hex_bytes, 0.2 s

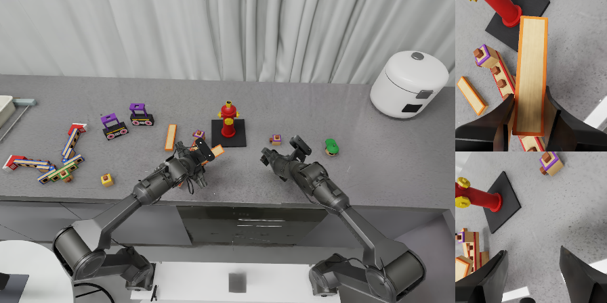R 148 740 449, -29 72 63, 72 60 -35, 56. L -95 745 449, 17 78 60, 53 44 -72, 31. Camera 870, 0 83 55, 100 0 0

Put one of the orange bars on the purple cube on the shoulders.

74878D7BB85675EA766C98C990A8247E785C92CFFF
